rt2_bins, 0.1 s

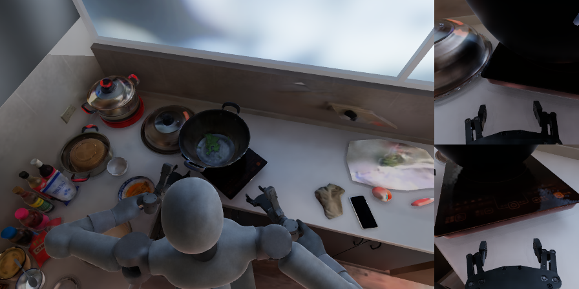R 287 -245 50, 84 40 -37, 43 -90 0, 70. L 451 100 50, 77 -52 -36, -55 -83 3, 70. Camera -155 -46 1235, 53 -4 -85, -11 -99 -3

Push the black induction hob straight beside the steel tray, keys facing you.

0 128 128 128 128 128 128 0 128 128 128 128 128 128 0
